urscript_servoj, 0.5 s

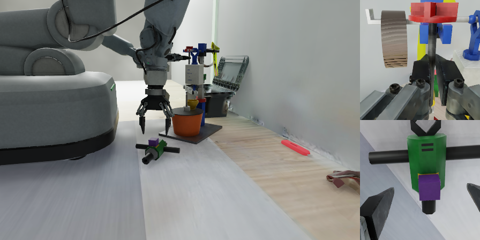R joints 4 51 -107 110 92 -40 38, 177 -207 87, -6 -12 -99, 88 -47 1, 81. L joints 91 -50 -19 -101 -29 -26 27, 381 128 329, 71 -71 -2, -71 -71 0, 8. Camera 107 -903 331, 21 94 -27, 98 -22 0
servoj([0.0777, 0.8856, -1.8673, 1.9231, 1.6113, -0.7053, 0.6577]) # right
rq_move(51) # right
servoj([1.5955, -0.8787, -0.3329, -1.7577, -0.5041, -0.4604, 0.4686]) # left
rq_move(236) # left

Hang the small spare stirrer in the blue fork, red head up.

rq_move(48) # right
servoj([1.5856, -0.9123, -0.3416, -1.7297, -0.4901, -0.4636, 0.4969]) # left
rq_move(255) # left
